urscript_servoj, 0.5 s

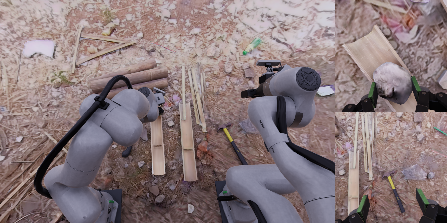R joints -3 -64 -7 -160 -4 125 -5, 346 -406 462, 48 -2 -88, 0 -100 2, 88. L joints -48 38 14 -120 -40 171 30, 546 47 46, 24 -12 -96, -47 -88 0, 64. Camera -157 2 1194, 52 -3 -85, -7 -100 -1
servoj([-0.0522, -1.1156, -0.1276, -2.7950, -0.0743, 2.1872, -0.0940]) # right
rq_move(0) # right
servoj([-0.8396, 0.6664, 0.2522, -2.0943, -0.7000, 2.9803, 0.5313]) # left
rq_move(69) # left

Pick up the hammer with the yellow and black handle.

servoj([-0.8241, 0.6730, 0.2329, -2.0916, -0.7086, 2.9978, 0.5505]) # left
rq_move(11) # left
